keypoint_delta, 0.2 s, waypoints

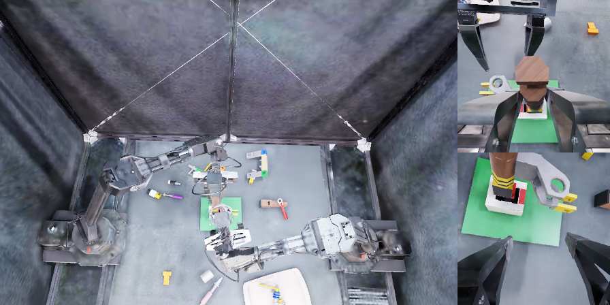R 31 1169 255, 3 76 65, 96 -19 18, 59. L -17 1103 329, 0 68 -73, -100 -1 -1, 23. Camera 1256, 2 90 42, 100 -3 0

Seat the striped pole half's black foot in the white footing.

R500500500500499500500500500 L498500493529505505483504505
